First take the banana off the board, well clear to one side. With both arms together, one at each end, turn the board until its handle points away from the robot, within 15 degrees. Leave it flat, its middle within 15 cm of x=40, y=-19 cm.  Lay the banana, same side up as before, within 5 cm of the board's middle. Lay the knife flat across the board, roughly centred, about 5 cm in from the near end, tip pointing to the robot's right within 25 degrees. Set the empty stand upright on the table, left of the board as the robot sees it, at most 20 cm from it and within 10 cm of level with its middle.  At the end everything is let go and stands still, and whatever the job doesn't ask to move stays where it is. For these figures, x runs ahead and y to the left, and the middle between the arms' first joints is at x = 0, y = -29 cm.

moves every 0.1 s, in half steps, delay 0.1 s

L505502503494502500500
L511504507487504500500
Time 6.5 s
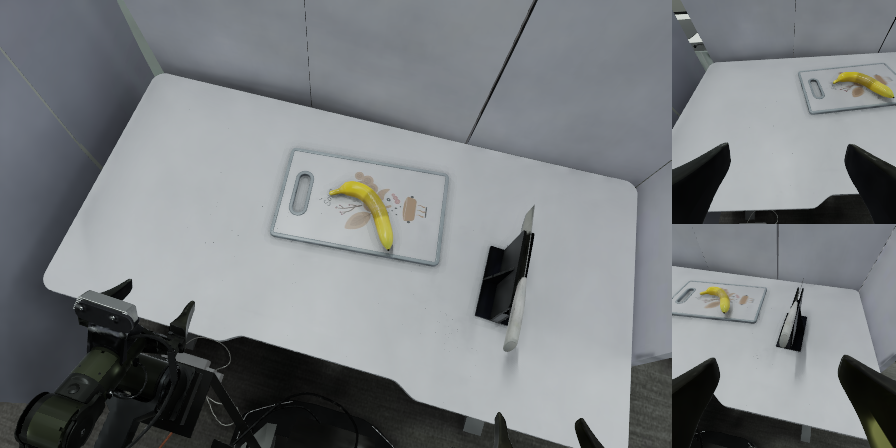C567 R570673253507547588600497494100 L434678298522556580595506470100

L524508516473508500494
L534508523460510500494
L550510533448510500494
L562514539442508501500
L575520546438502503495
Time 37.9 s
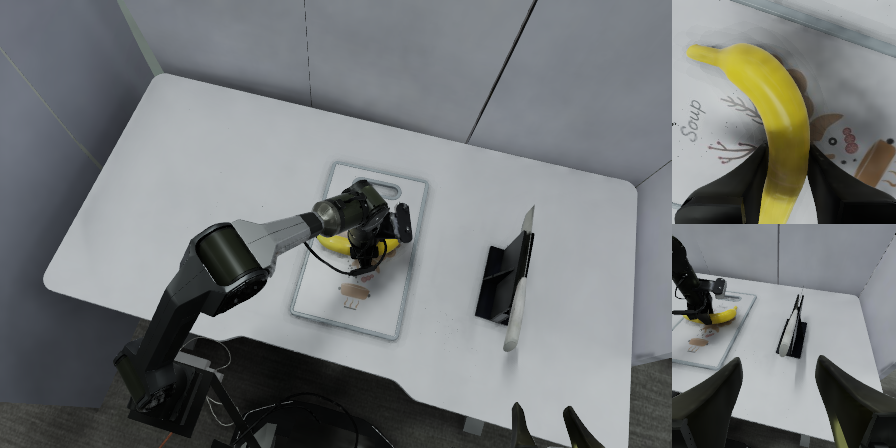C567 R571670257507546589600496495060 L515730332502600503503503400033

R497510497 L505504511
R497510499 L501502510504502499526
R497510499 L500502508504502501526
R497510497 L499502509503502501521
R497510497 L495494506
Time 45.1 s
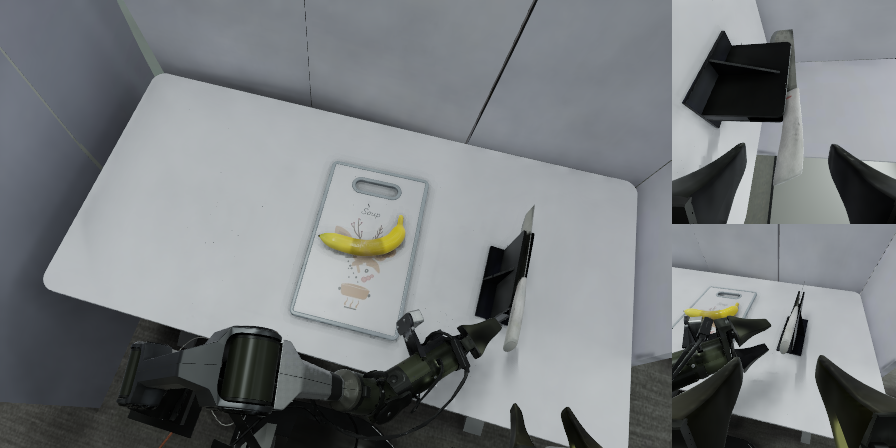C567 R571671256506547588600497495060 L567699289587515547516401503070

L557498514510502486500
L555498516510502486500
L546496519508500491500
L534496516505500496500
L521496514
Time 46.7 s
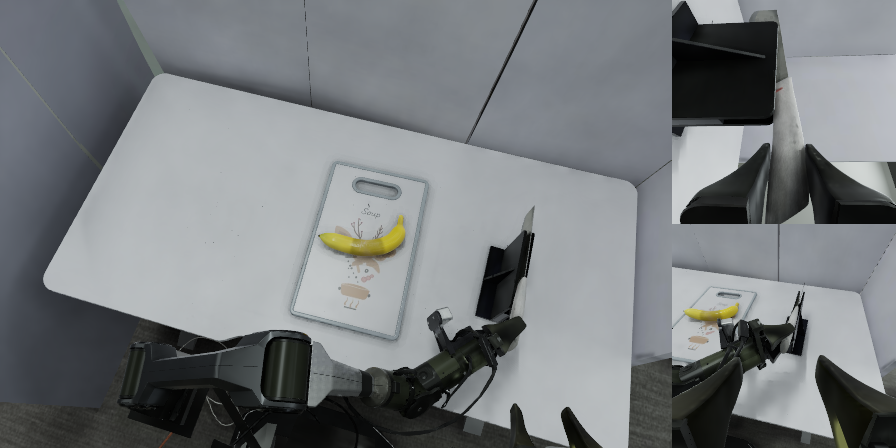C567 R571671256506547588600497495060 L579699291588504547505400498029

hold
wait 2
L500496500
L500490500
L500472500
L498452501
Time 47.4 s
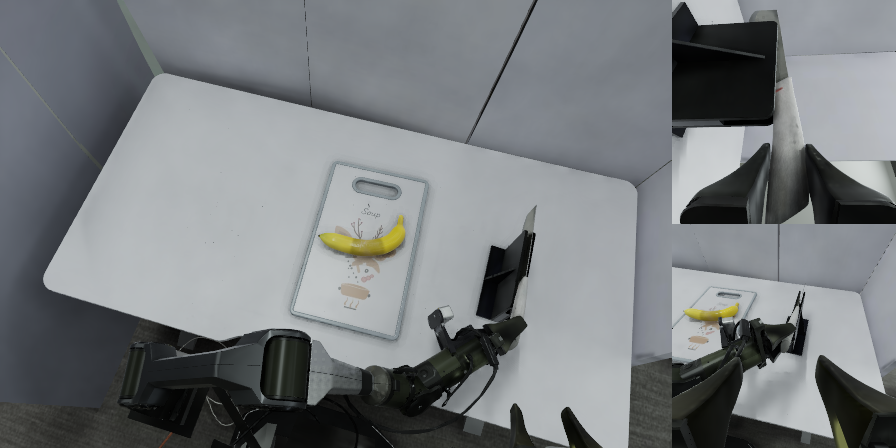C567 R571671256506547588600497495060 L580699291588505546507400498029

L497424503
L495398504
L483388507512498498490
L474388510519500500490
L452410515535506510490
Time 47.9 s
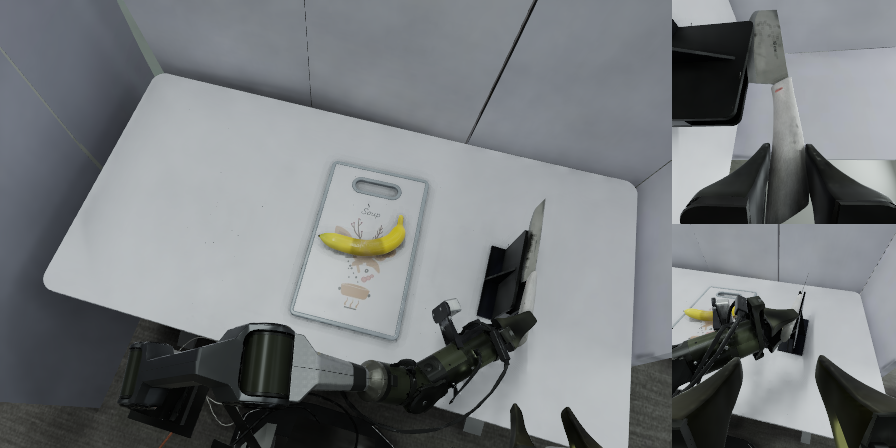C567 R571671256506547588600497495060 L580688291589508545511401497029

L433434521545512517490
L412456525562520525490
L397468526572524528490
L388478522578528530490
L382484518580532529490
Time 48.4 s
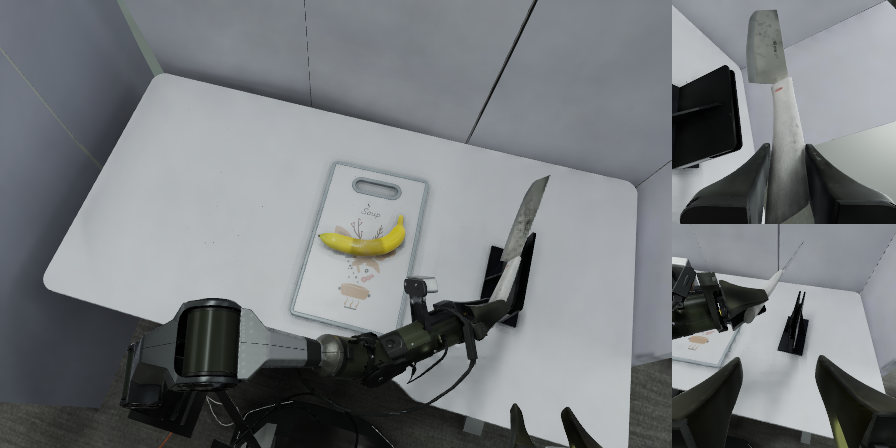C567 R571671256506547588600497495060 L564681295593513535527412462029

L381498516580534529490
L379510517578536528490
L378524517577536531490
L375532516575538531490
L371538515575538533490
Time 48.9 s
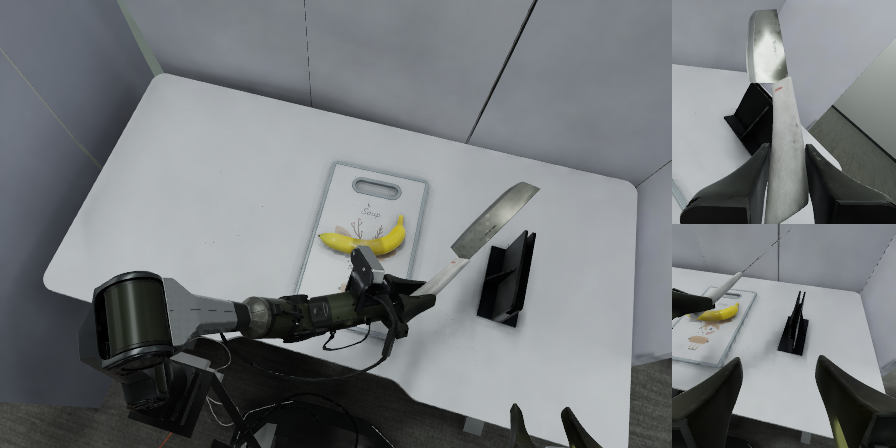C567 R571671256506547588600497495060 L537688300595525520530453417029

L366544514573540534490
L364554513570540537490
L362562514566542538490
L366570513559544540490
L367576510551546543490
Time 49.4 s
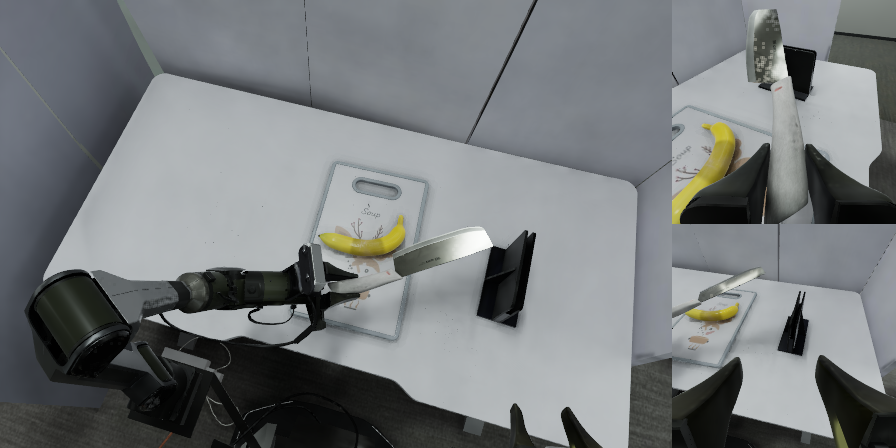C567 R571671256506547588600497495060 L507703305588547512511505401029

L384574503537546539490
L397574499526544536490
L427566494510534524490
L451558490497526518490
L481544491490516507490
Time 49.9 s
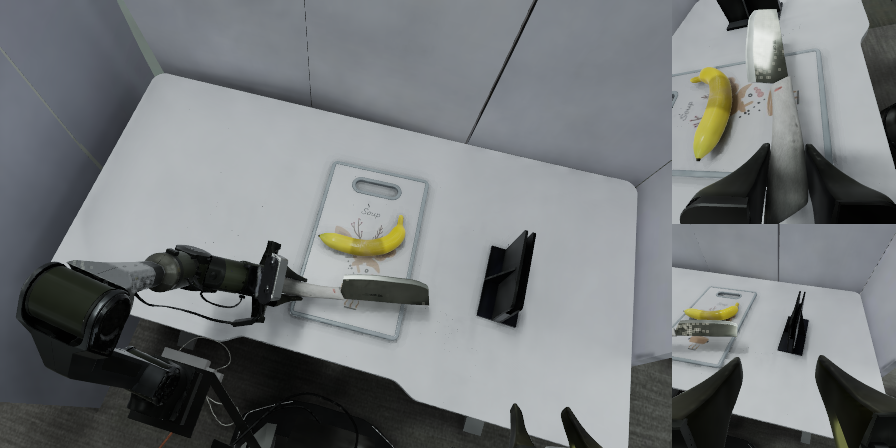C567 R571671256506547588600497495060 L483720308573569502478526406029

L498534494484508503490
L506528494483502499490
L509524495482500497490
L511516495486500496490
L511508496490500495490
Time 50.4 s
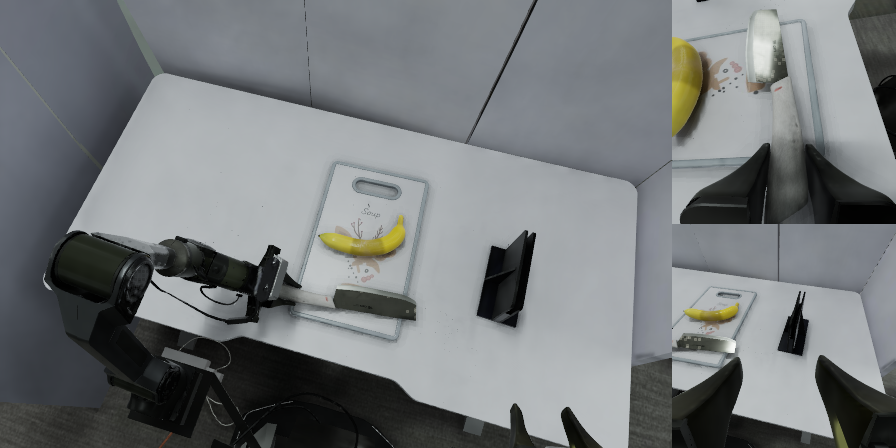C567 R571671256506547588600497495060 L481728308568573493472517405029

L511498495492500494490
L511494495494500494490
L511492495494498494490
L510492493494500494490
L510494493494500494490
L510492493494500494490
L510492493494500494490
L510492493494500494490
L510492493494498494490
L510492493494498494490
L508492493496500495490
L508492493496500495490
L508492493496498495490
L508492493496498495521
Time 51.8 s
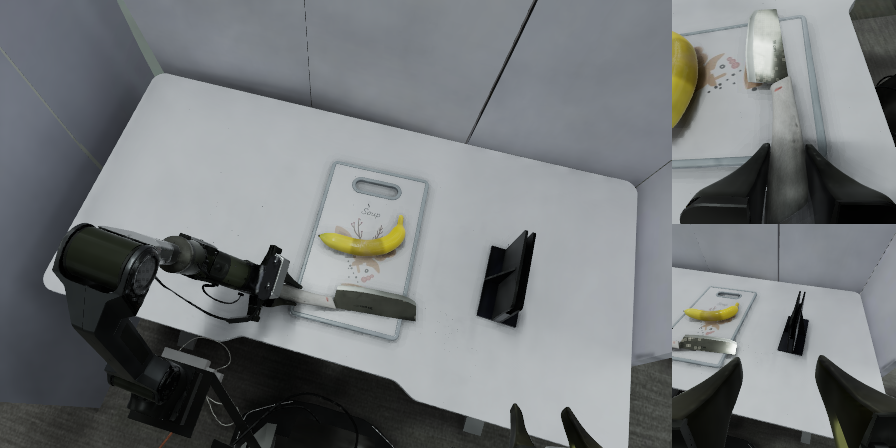C567 R571671256506547588600497495060 L481729308568573491472515405029

L508492493496500495521
L509492495496498495517
L509492495496498495500
R504506511495502504500 L505486496498498494500
R508512525489502505500 L503476497502496493500
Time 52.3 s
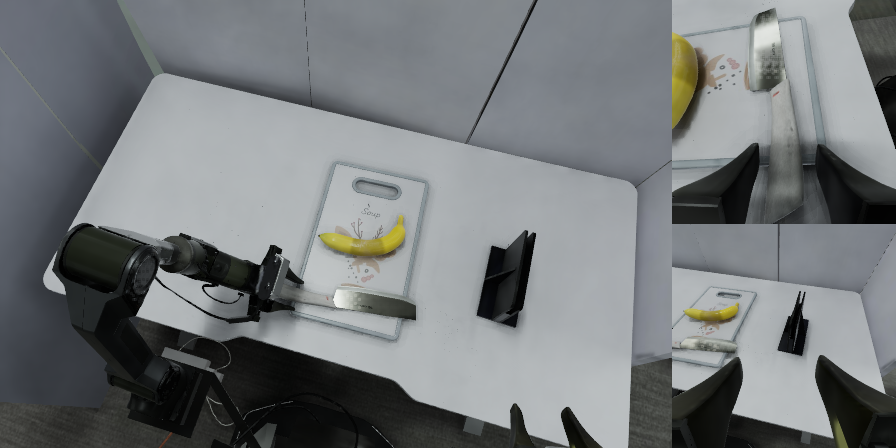C567 R571671256506547588600497494060 L481729308568573491472515405049

R517526553477506507500 L495456506510490491500
R524534578469510508500 L487440510518486490500
R530548604464516507500 L462430526524470490500
R533556620462520506500 L444424541529456491500
R535562634467524502500 L413432557530438495500
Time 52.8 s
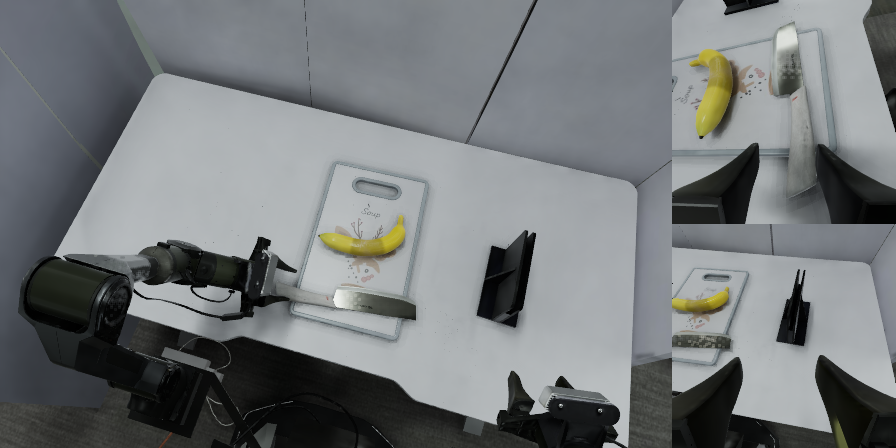C567 R574679269507565576599502489060 L477719312571570508482529406049

R538562641475526500500 L390444570529426499500
R535554638487524500500 L368460573523418501500
R530552631494522502500 L357470572518414503500
R523540602499516503500 L350476570513414502500
R520528578503512501500 L346478569511416503500
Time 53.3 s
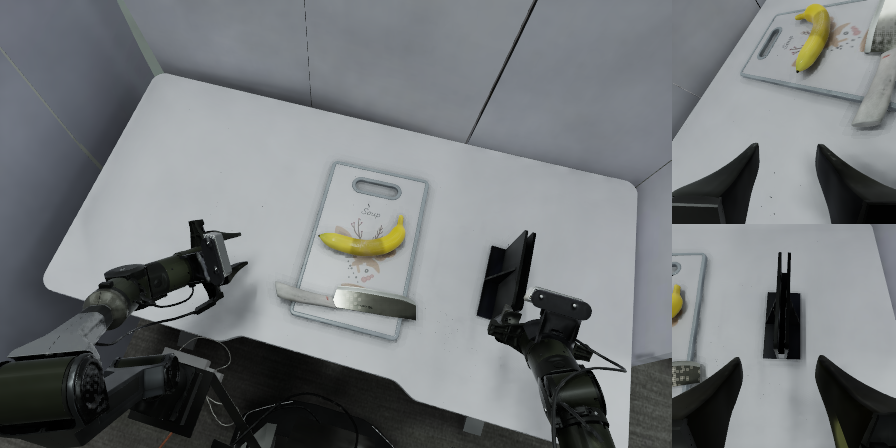C567 R580694294517578560596500472060 L453709328553564555528548417049

R512512545502506499500 L343476568507422502500
R508502527 L341474568507428502500
R507496515 L353472565506438500500
R505496511 L367478556504446499500
R505496509 L402486541501460497500
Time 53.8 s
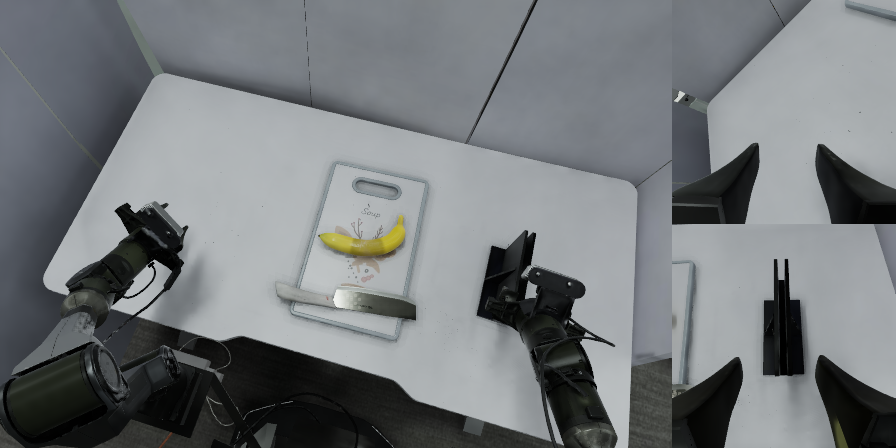C567 R582697300519579559595501468060 L422704342517561577562554443049

R505496509 L429492528501472497500
R505496509 L461496516501482496500
R505498509 L482498508501490496500
R503498510 L493500504501494497500
R503496510 L494502502
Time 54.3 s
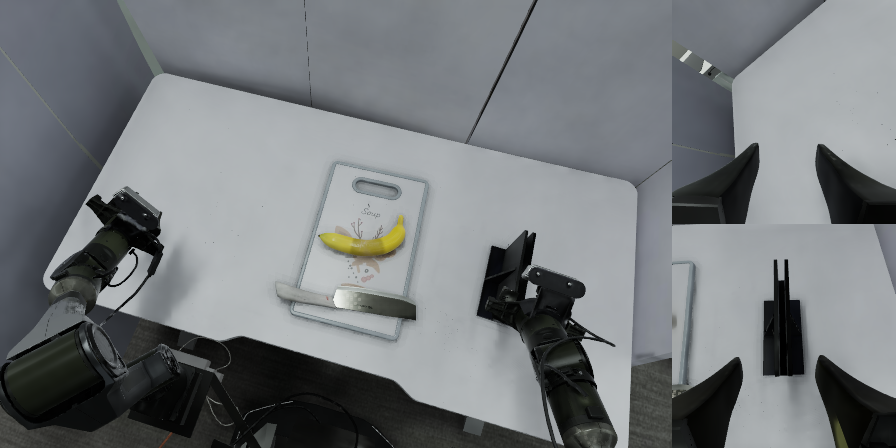C567 R582697300519579559595501468060 L412703347505561579569555453049

R505496509 L496502501
R503498510
R503498510
R503498510
R503496510
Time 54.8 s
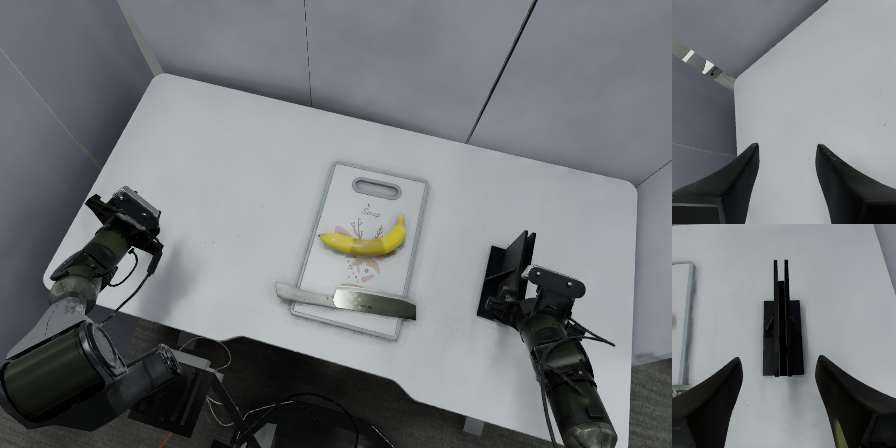C567 R582697300519579559595501468060 L411703347505560580569556454049

R502498508
R503498510
R503498510
R502498508
R502496508
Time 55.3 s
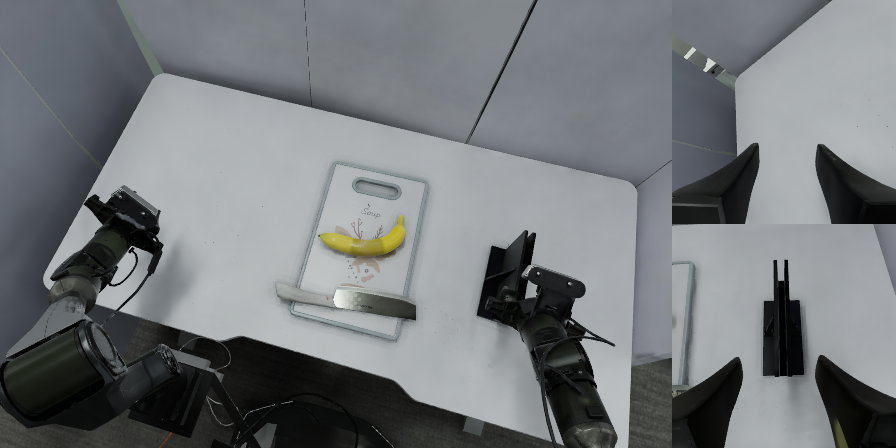C567 R582697300519579559595501468060 L411703348504560580571555455049

R502496508
R503496510
R503498510
R502498508
R506504513
R508514518
R515530529503500497495
R519544534503502495495
R517558534
R515564535499498498500
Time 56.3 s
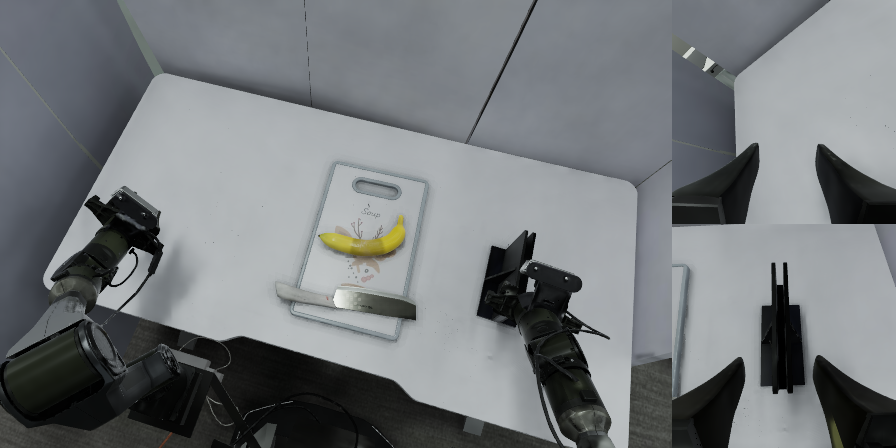C567 R583701305521578560594500467056 L411703347504560580571555455049

R509556529
R505546524
R503532516
R503522510
R503514503499498503488
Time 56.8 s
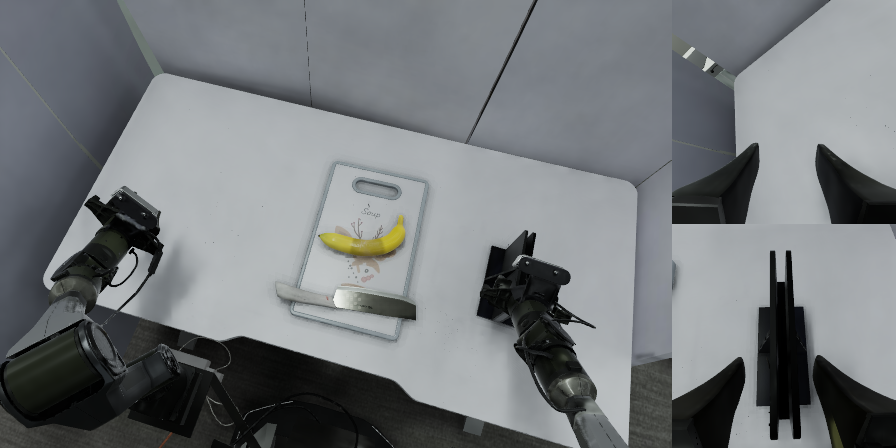C567 R585710310521577560595500468056 L411703347504560580571555455049

R504510499498500501488
R504510499498500501460
R503510497496500501460
R501510497497500499471
R501510497497498499482
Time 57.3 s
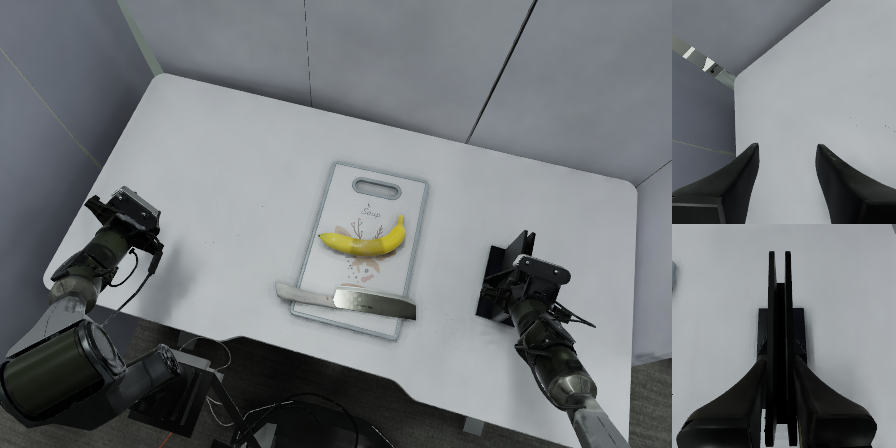C567 R585711310520577561595500468020 L411703347504560580571554455049

R501510497498500501482
R501510497496500501482
R499510498
R501510497
R501510497
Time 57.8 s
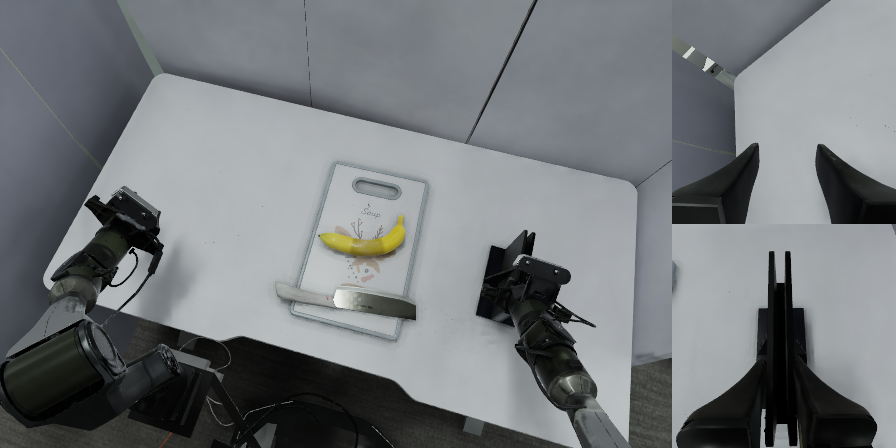C567 R585711310520577561595500469020 L411703347504560580571554455049

R501510497
R501510497
R501510497
R501510497
R501510497
R501510497
R501504497
R502498499
R503474501499502498490
